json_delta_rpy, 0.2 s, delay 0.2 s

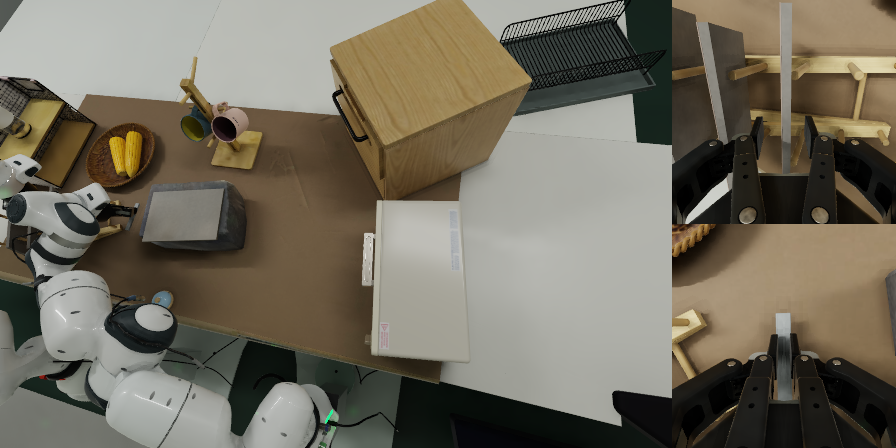R 481 314 46, 36 8 -93, 1 -100 -8, 13. L 406 499 139, -13 24 -96, 47 -84 -28, 42. Camera 255 -583 921, 30 20 -93, 20 -97 -15

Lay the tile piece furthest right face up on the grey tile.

{"right": {"position": {"x": -6.8, "y": -1.4, "z": 27.2}, "grip": 0.00}, "left": {"grip": 0.02}}
